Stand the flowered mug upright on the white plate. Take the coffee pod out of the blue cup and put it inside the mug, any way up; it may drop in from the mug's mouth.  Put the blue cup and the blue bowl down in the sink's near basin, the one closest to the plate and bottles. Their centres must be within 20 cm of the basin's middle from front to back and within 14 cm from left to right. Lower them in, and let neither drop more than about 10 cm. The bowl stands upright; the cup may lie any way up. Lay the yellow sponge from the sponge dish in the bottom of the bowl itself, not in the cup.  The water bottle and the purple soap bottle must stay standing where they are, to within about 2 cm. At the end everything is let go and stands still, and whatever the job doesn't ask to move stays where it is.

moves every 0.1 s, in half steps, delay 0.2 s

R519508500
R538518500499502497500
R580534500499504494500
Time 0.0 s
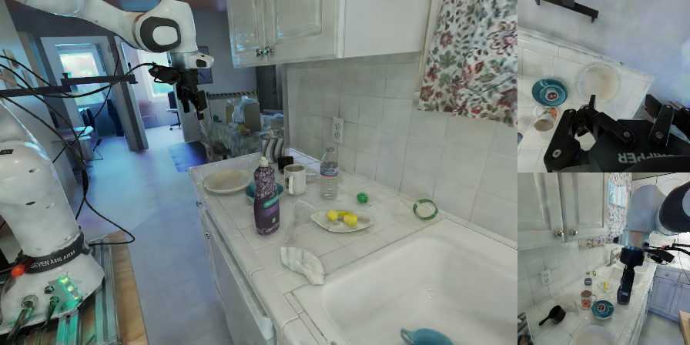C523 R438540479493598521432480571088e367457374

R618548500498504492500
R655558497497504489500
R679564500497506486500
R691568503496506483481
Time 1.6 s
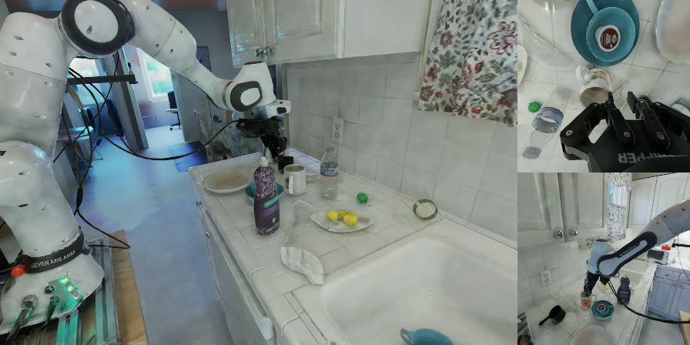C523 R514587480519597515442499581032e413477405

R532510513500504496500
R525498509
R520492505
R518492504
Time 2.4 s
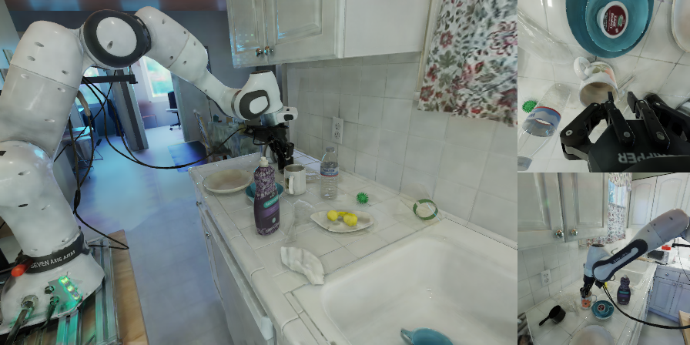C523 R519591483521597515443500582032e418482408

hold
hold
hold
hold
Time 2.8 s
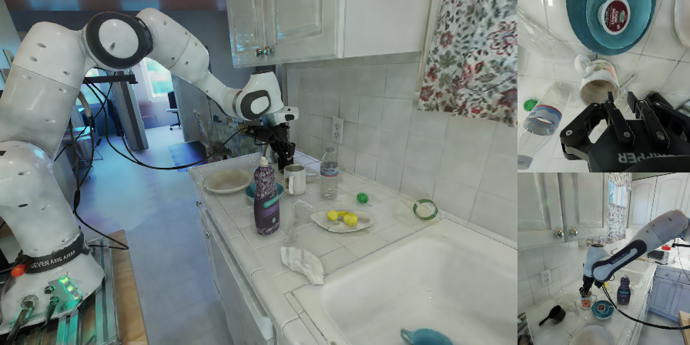C523 R520591483521597514443500582032e419483409

hold
R502514504
R505526510
R509540512
R512548515
R512550515
R512548515
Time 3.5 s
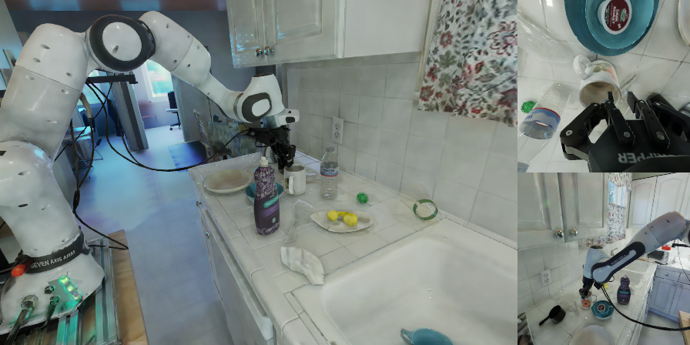C523 R521596483521597514443500582032e420486410

R512538515
R510528513
R507516511
R504506509
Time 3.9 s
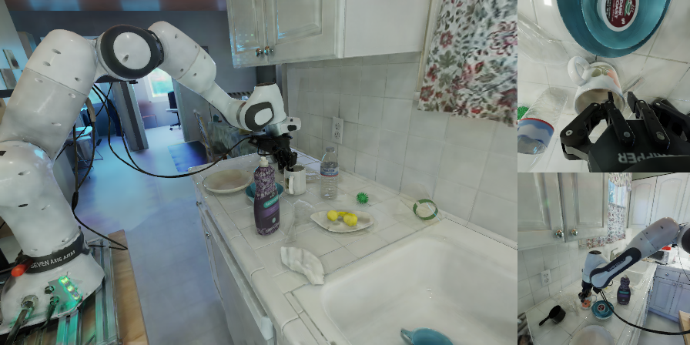C523 R522602484520597514443500582032e423489411

R502500508501498498468
R501498506501498498468
R501498506501498498470
R500500504501500498481
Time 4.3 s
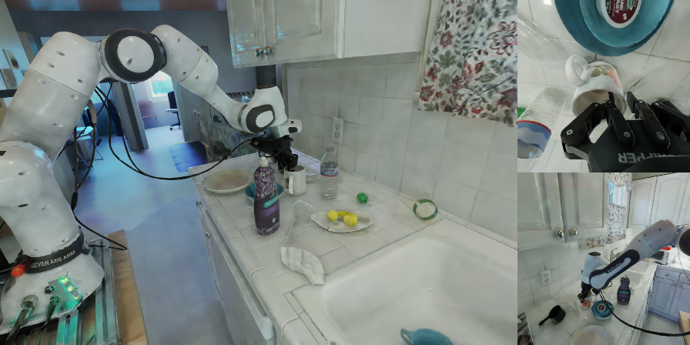C523 R523603485521597514443500582014e423490412

R498500503500500500490
R498500503500500500492
R498500503500500500492
R498500503500500500492
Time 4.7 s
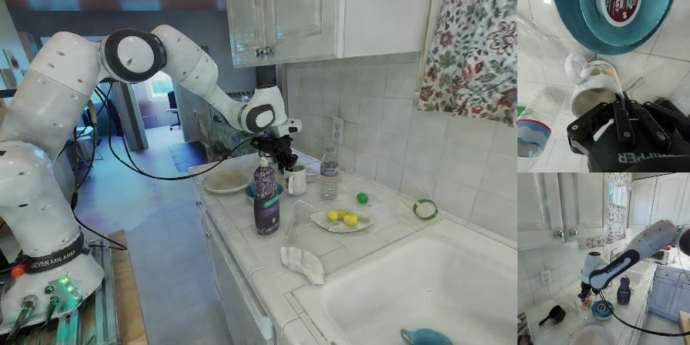C523 R523603485521597514443500582008e423490412

hold
hold
hold
hold
hold
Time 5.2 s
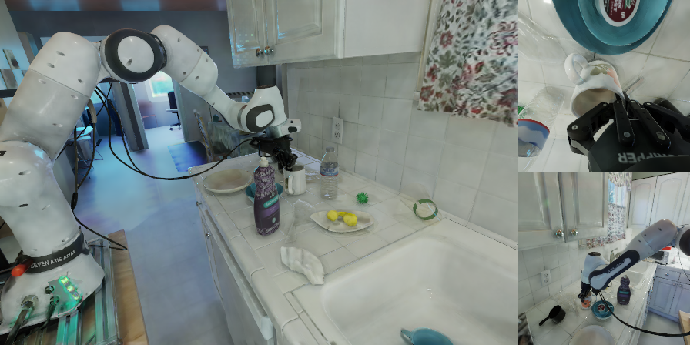C523 R523602486521597514443500582008e422489412

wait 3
R501482498
R501462498
R497432498501500498492
R490404496502500497492
R458372493506500490492
R423352488510498487492
R378354493512498484492
R345362496515498483492
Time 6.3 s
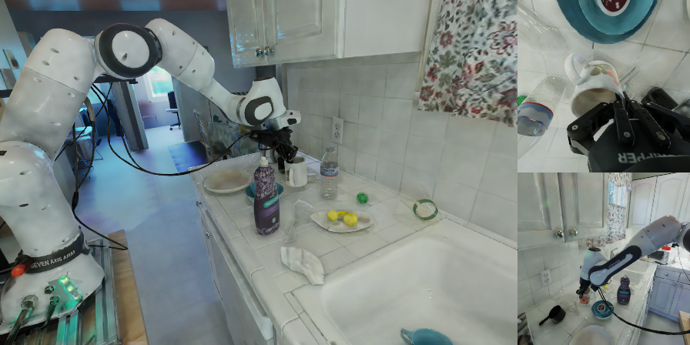C523 R523590489526595518443500582008e418484410

R318392505514498485492
R306418514512498488492
R301454518507498497492
R305478523503498502492
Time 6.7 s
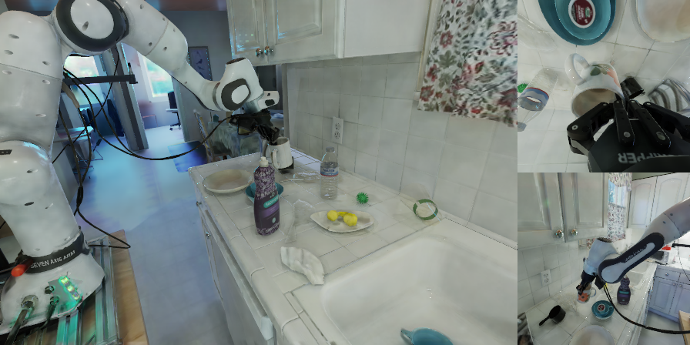C523 R503574495533591526443498582008e404472405

R315506522495500509492
R325524524490500513492
R338544522483500516492
R346554521478500517492
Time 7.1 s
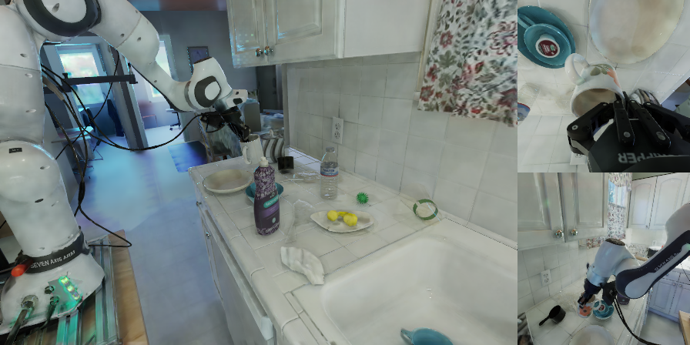C523 R475575504530592526442496582008e394466403

R378556512478500512492
R406556508482500510492
R447550498487500506492
R476544490489500503492
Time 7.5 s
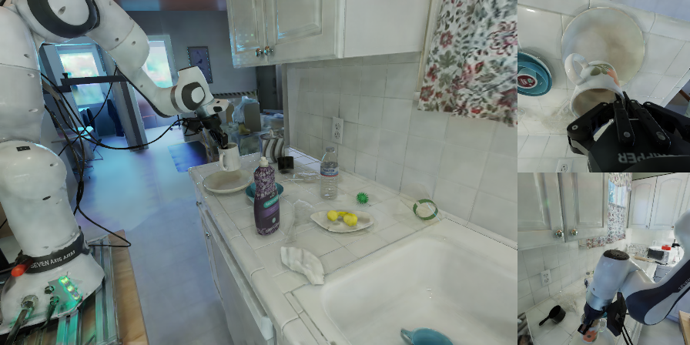C523 R453585510522596518443498582008e391467407

R495524485493500500492
R502506489
R502494492
R504486493
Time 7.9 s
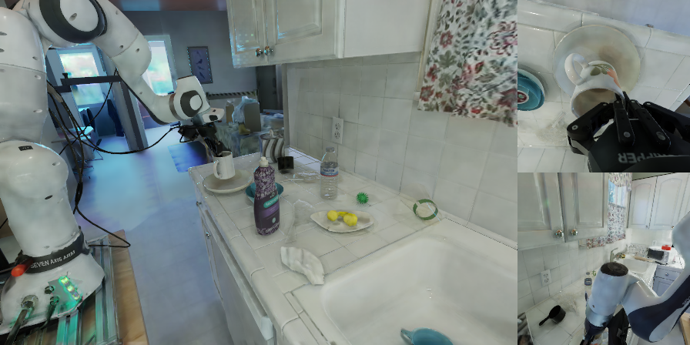C523 R450592509521597515443500582008e391468409

R504486493
R504486493
R504486493
R501488494
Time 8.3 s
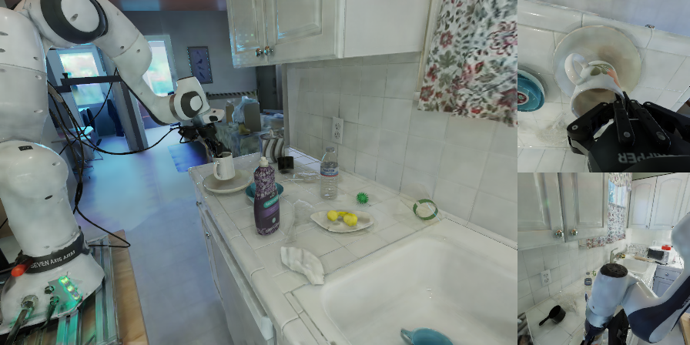C523 R451591509521597515443500582008e392469409

R499490494
R496492495
R494496494
R493498493
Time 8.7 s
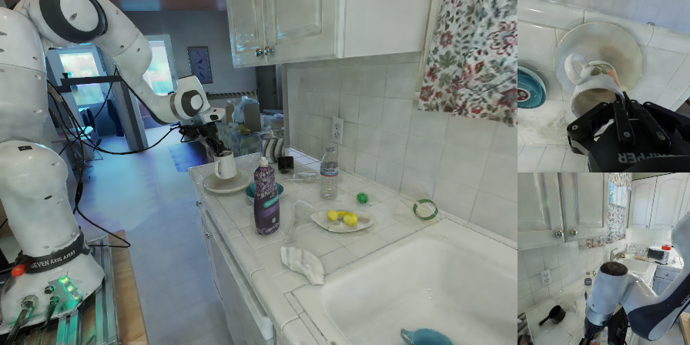C523 R452590509522596515443500582008e392468409

R495500492
R497502493
R499502494
R498502496
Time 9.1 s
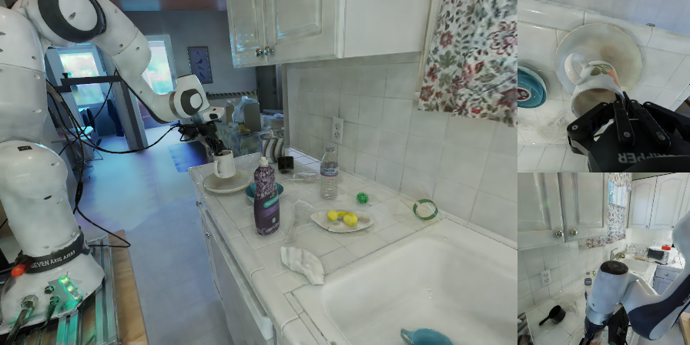C523 R451590508522597514443501582008e391468408

R498502496
hold
hold
hold
hold
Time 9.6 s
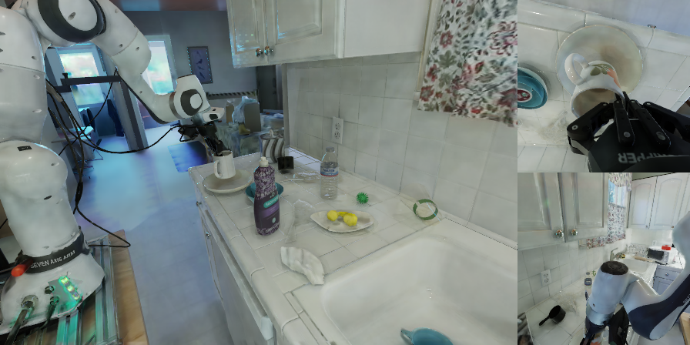C523 R451590508521597514443501582008e391468408

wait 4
R502520504
R504540505
R505556508
R507570511
R510566513
R512556515
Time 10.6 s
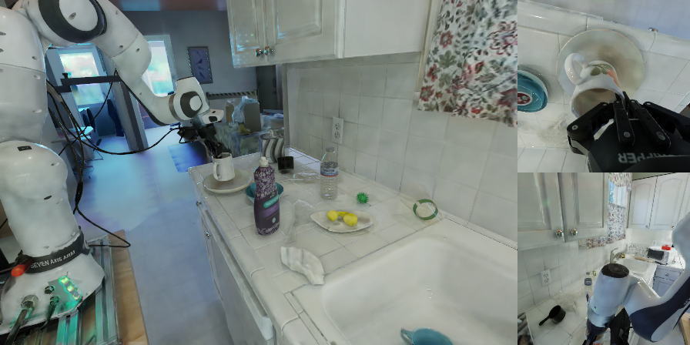C523 R450594507521597513442501582008e392469409

R514538516
R514522516
R514514516
R514510516
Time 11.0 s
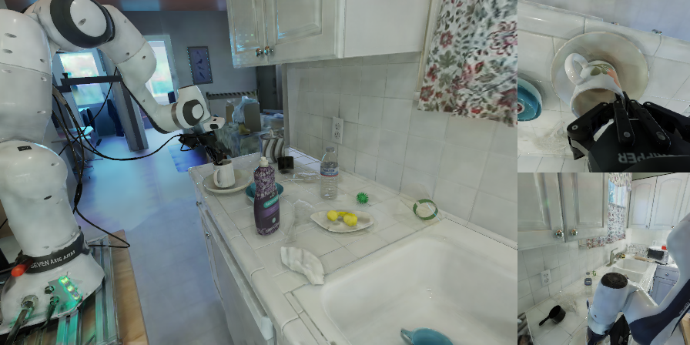C523 R450600507520597513442501582008e394471412

R514510516504502498522
R513510513501502498522
R509510512501502498521
R504510509500500500512
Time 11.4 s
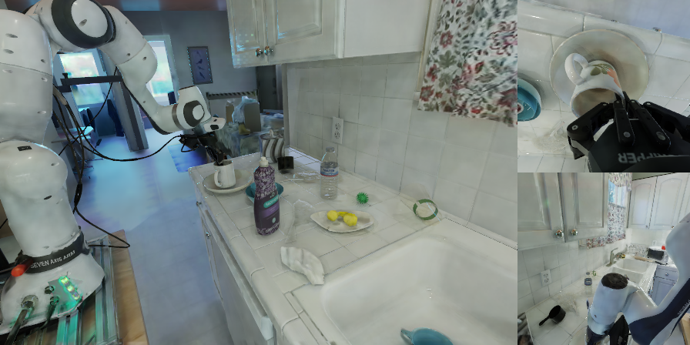C523 R452600508521597514443501582022e394471413

R499512506
R496510502
R498506499
hold
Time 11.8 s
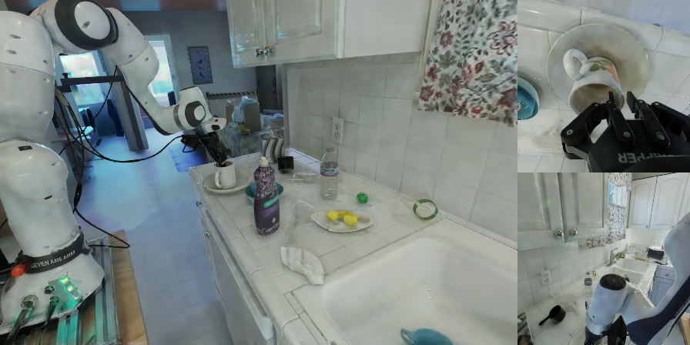C523 R452601509522597514443501582030e395472414

hold
hold
hold
hold
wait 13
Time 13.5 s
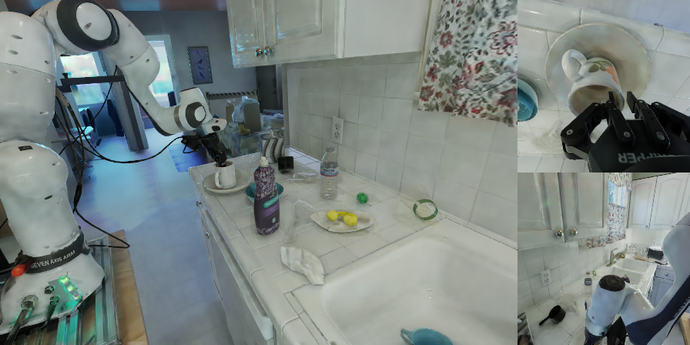C523 R452601509521597514443500582030e394472413

hold
R498500496
R498480496
R498460496
R498438496
R495426492
R505428477494500501500
R518436464492502502500
R548448433485504505500
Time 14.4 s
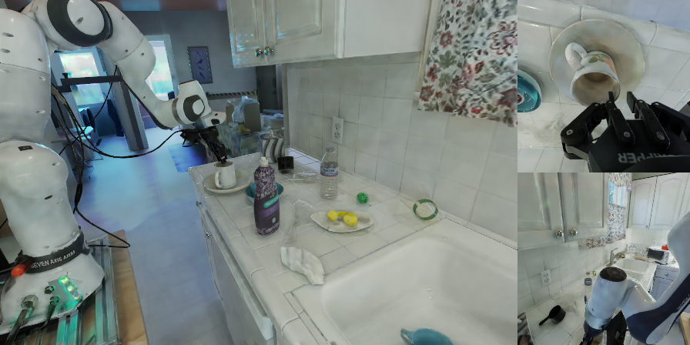C523 R453590509522596516443500582030e392469409

R573458409480506506500
R597472388474508508510
R613480382469510509510
R623504383466512510520
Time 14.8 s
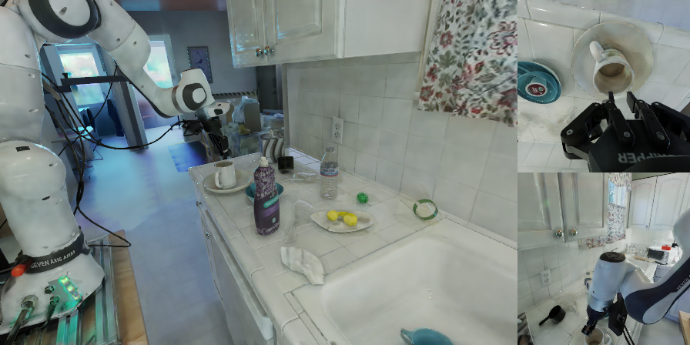C523 R461584498520598508445504583031e392466404

R628526388463514510512
R628548398464514509516
R631566405464512509507
R617572424469508504506
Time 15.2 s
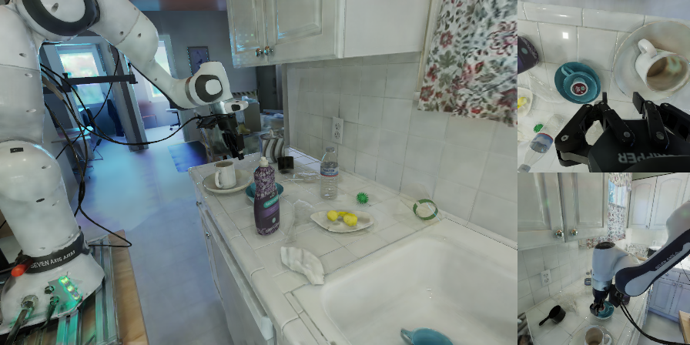C523 R478584478515598492450515586052e397468403

R602572441475506503500
R571564464481502500500
R549558481487500499500
R532538494489500498500
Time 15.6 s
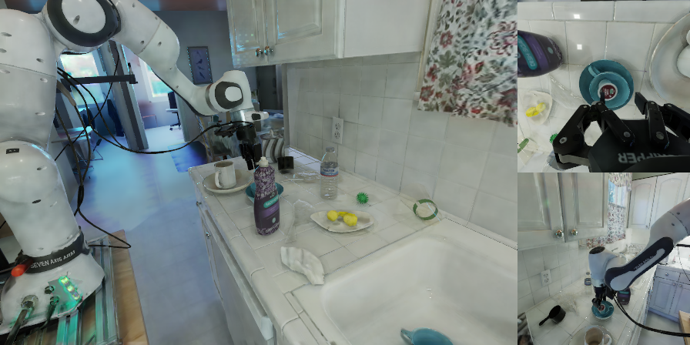C523 R491595466511597481453522586057e405473408

R525522501492498498500
R526510504493498496500
R524504503493498496500
R522504502495498497500
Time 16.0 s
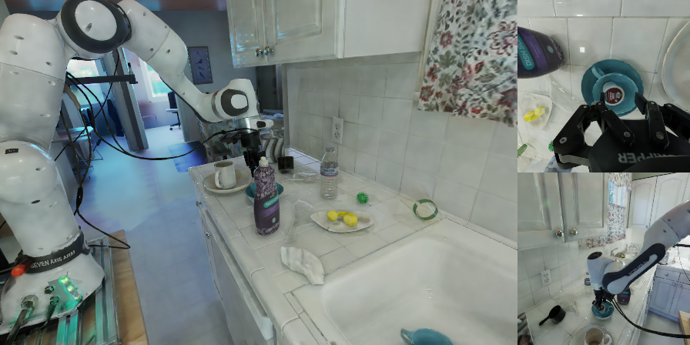C523 R492598466511597479453523585057e407475409

R522506502495500497500
R518508502
R513508498
R508506498
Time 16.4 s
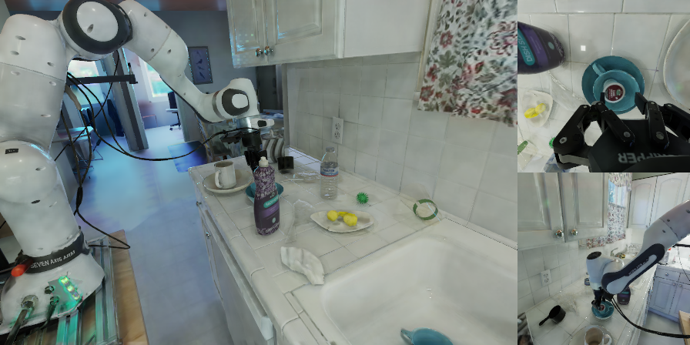C523 R494598466512597479453525584057e408476410

R503502499
R498498499
R497496498
R497496498
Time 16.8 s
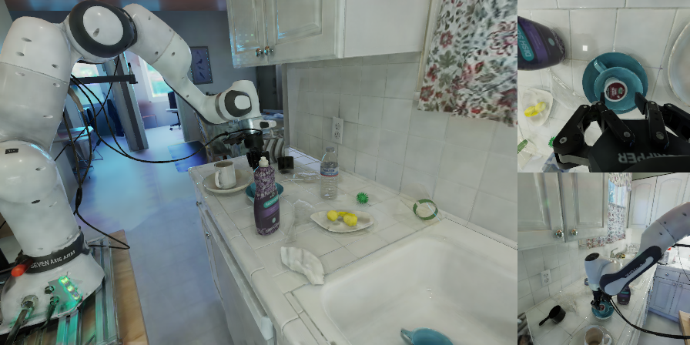C523 R495599466512597477453526584057e409477411

R496496500
R496496500
R496496500
R496496500
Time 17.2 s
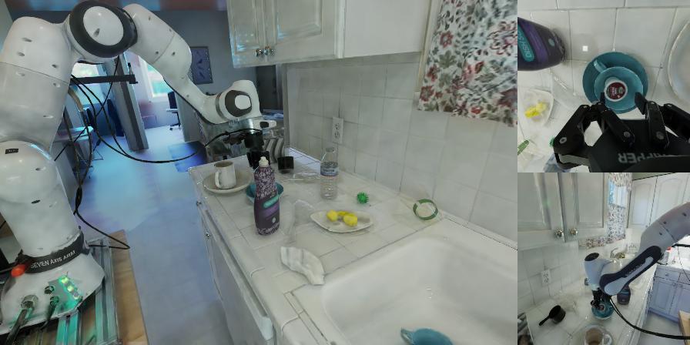C523 R495599466512597477454526585057e409478411

R496496500
R496496500
R500510496
R504524493
R506538490
R508550486
R510558487
R512560491
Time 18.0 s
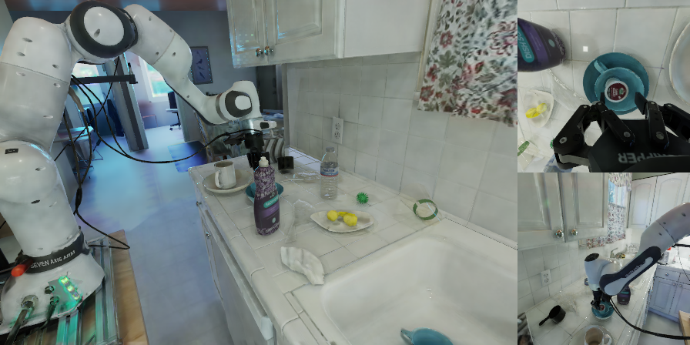C523 R495601465512596476454527585057e409478412

R512552496
R511544497
R509532501
R509524501
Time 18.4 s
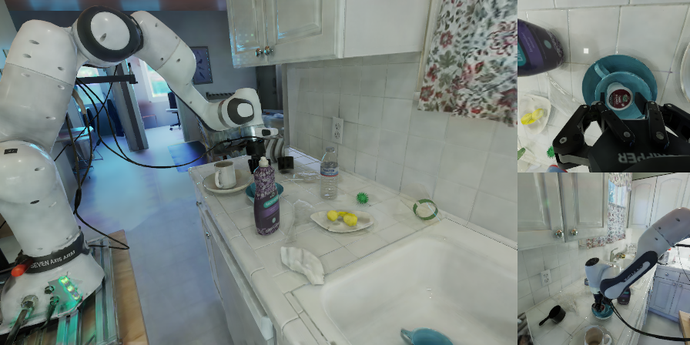C523 R496607463511596475454527584057e411480413

R508518502
R508516502
R508516502504498498460
R508516502504498498460
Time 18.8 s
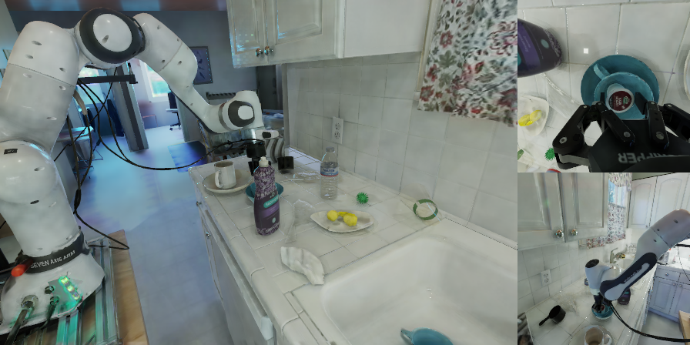C523 R496608463511596475454527584056e412481413

R507516500504498498460
R506514499501498498460
R501514498501498498460
R499512497500498500460
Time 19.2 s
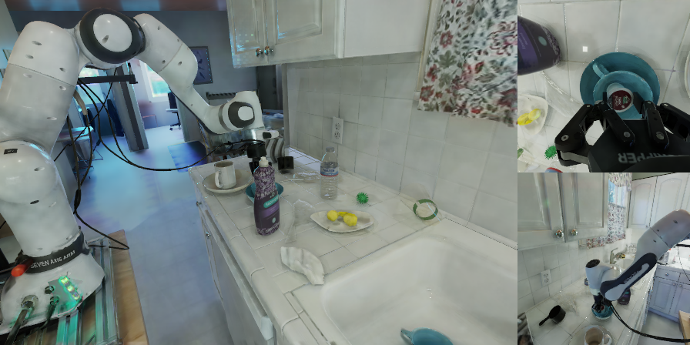C523 R497608464512596477454526585050e412481413

R499512497
R499512497
R499512497
R499512497
R498512496
R498512496
R498512496
R498512496
R498512496
R498512496
R498512496
R498512496
R498512496
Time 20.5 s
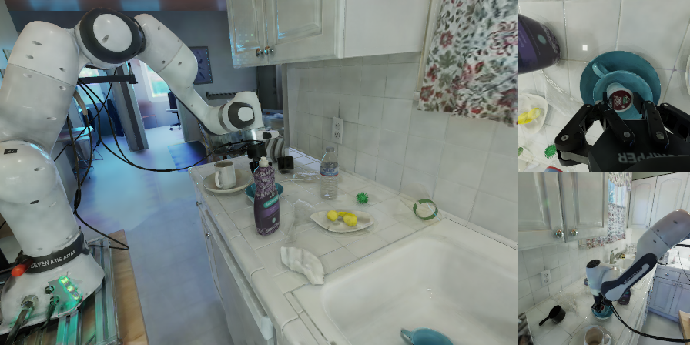C523 R497607464513597477454526585050e411480412

R498512496
R498512496
R498512496
R498512496
R498486496
R498462496
R498424496
R497388498
R480362506501500503490
R463352515
R418352534508498510490
R379358552512496515490
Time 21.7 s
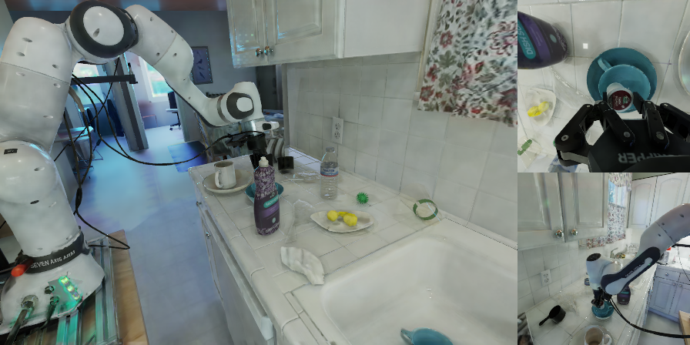C523 R498595464515596478455526585050e408476409

R346382574519496519490
R329404587522496521490
R329436606522496521490
R337460620522498521490
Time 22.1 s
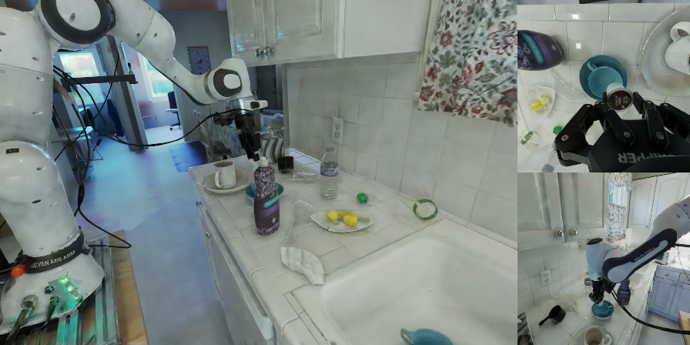C523 R483579476511599488453516587050e400469405

R360486616516500519490
R385502607512502515490
R425516576508502510490
R456524553505502508490
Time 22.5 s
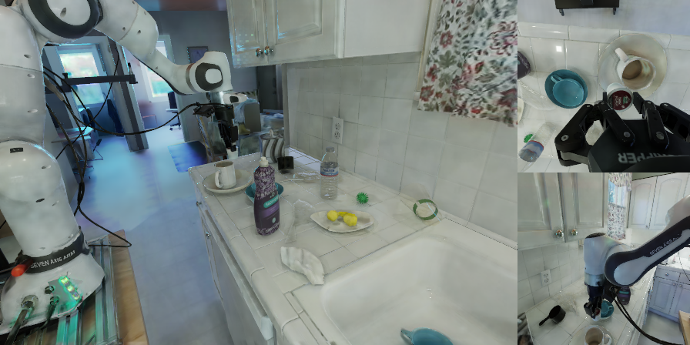C523 R462576494503600497451504587050e395467404

R478518531503502507490
R490506520503502507490
R491494518504502505490
R492486516504502505490
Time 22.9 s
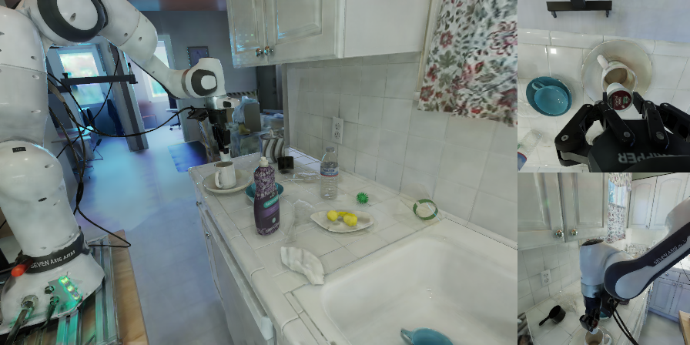C523 R457581498502600498451503587050e395468407

R492482516504502505490
R492482514
R493484512
R493488507
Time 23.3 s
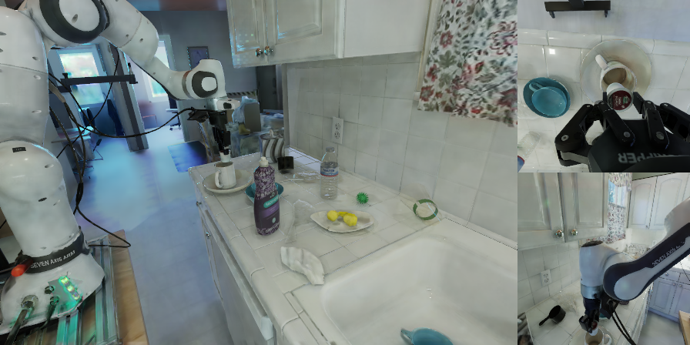C523 R457581499501600499452501588050e395469407

R493492503
R495496497
R496498495
R499500494
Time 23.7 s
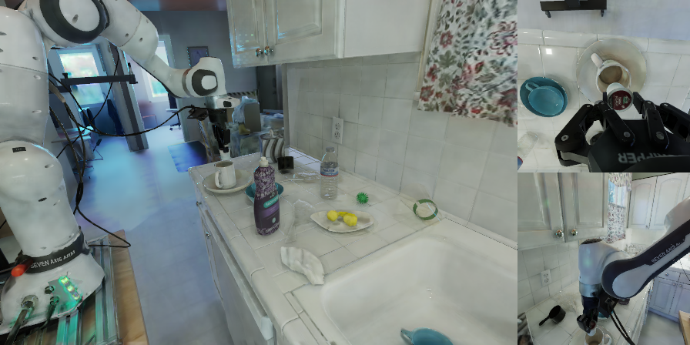C523 R457579501501600501452500588050e395469407

R499500494
hold
hold
hold
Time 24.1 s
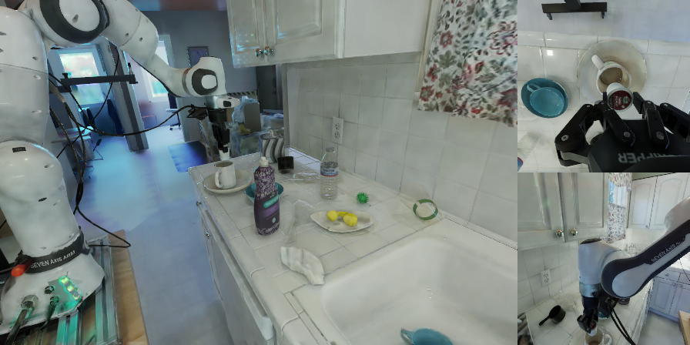C523 R456579500500600500452500588050e395469407

hold
hold
hold
R495512497
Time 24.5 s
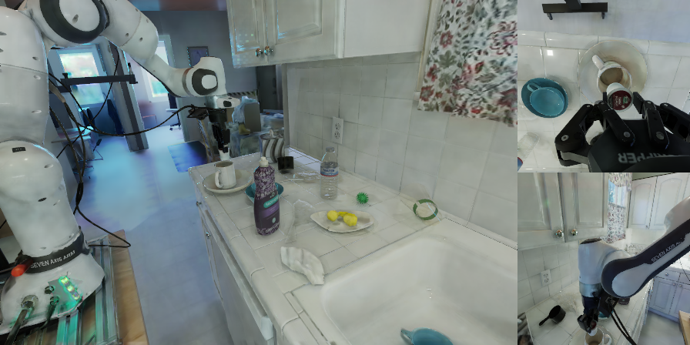C523 R457579500500600500452500588050e395469407

R489524491
R489542491
R491556492
R497562498
R501564503
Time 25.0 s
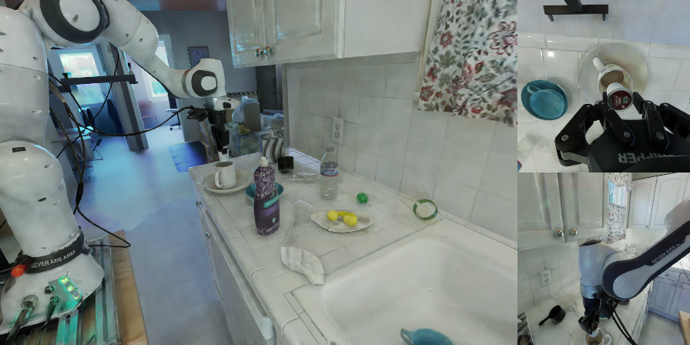C523 R455582499499600498451501587050e395469408

R504556505
R504546505
R506530506
R504520505
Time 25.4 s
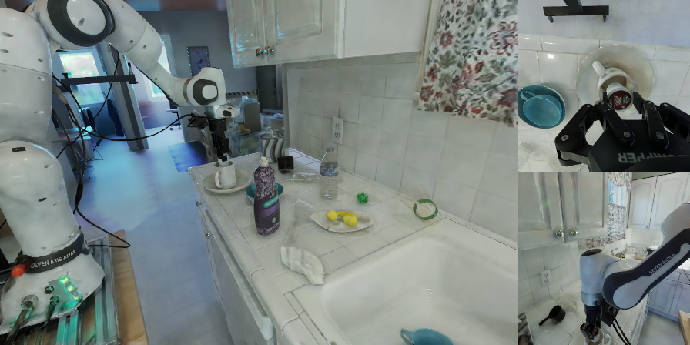C523 R455589498498600498451501587050e396470409

R504512505
R505510503
R505510503503500495514
R505510503503500495512
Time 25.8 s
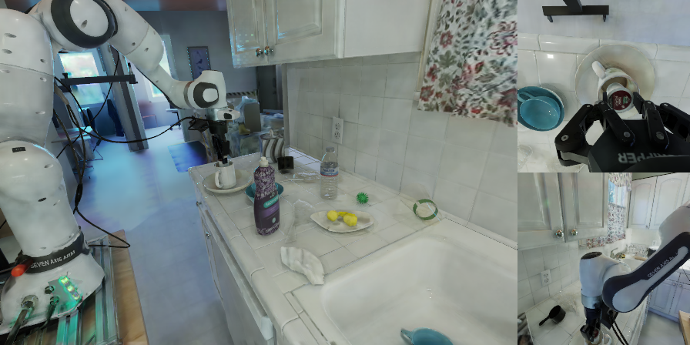C523 R455590498498600498451501587050e397471410

R503510502502500497512
R503508499502500497507
R503506499
hold
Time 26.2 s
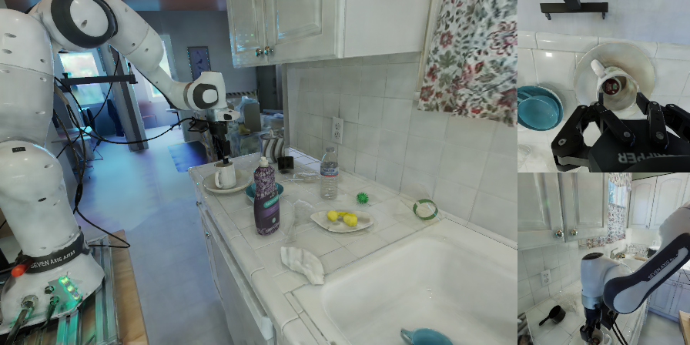C523 R455591499499600500451500587062e397471410

hold
hold
hold
hold
